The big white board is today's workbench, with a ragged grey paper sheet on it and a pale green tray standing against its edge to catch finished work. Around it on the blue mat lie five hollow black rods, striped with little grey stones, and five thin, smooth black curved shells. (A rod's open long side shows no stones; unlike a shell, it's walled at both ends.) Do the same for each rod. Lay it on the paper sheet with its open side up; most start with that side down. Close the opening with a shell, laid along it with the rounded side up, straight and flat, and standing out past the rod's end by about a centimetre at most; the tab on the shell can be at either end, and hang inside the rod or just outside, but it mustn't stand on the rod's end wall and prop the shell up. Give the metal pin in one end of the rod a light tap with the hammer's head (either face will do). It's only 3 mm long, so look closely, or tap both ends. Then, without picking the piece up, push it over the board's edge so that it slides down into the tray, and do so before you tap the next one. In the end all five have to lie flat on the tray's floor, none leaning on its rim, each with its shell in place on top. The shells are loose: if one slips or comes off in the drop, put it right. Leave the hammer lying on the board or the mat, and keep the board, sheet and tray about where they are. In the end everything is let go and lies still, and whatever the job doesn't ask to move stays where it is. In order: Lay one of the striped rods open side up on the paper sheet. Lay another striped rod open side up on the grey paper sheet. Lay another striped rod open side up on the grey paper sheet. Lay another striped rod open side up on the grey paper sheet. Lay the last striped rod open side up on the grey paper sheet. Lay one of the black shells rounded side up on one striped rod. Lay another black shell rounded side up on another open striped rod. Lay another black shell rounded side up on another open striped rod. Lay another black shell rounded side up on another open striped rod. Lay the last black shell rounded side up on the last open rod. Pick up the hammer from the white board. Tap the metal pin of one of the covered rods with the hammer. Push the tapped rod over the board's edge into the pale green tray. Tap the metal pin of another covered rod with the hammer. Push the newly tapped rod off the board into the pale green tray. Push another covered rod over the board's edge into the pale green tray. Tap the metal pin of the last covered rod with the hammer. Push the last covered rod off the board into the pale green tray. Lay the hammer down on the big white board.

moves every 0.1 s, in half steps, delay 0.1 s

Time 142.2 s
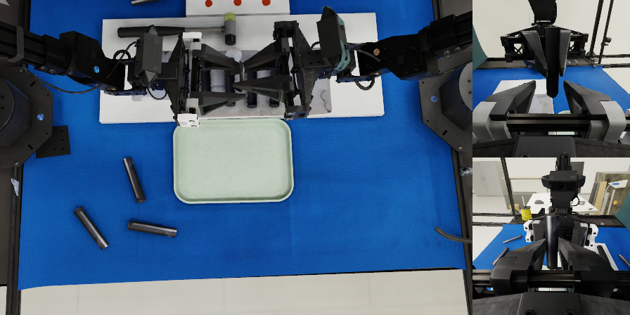C579 R501679315401501489489501599015 L504689316600499496496500400041

L498516504
L498518502
L498514502
R500498498500500502490 L498514502
R518506509498502496504 L478512503
R535514518496504492500 L456510504504502502500
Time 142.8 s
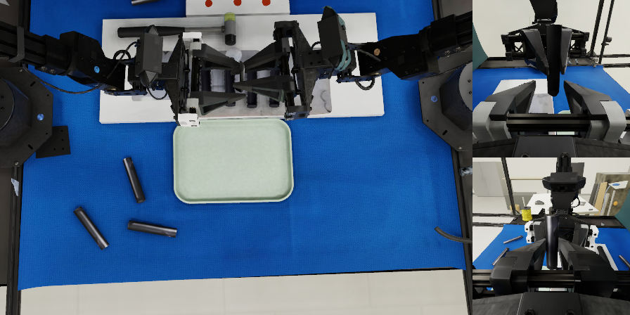C579 R501679315401501489489501599015 L504689316600499496496499400041

R539524524491506486500 L436518499506502508500
R533530528485508479490 L424530498509502514500
R525528527487508479490 L432534497509502516500
R513526527483512479504 L455548486513504525500
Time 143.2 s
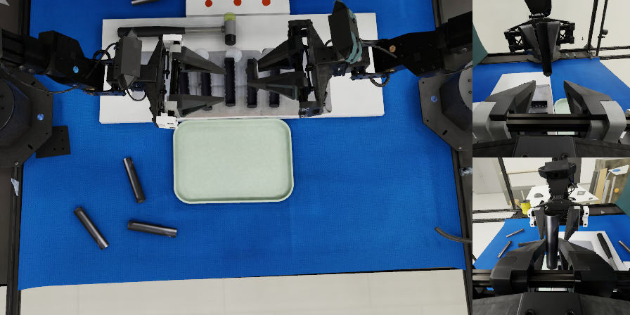C579 R507682317401507490491508599015 L495691315600502495495502400041

R501526530479514477500 L471558475518506533500
R497530530475516473490 L490560465522508537500
R495532530475518471490 L504554460522510537500
R493536526475518471504 L508550462522510535500
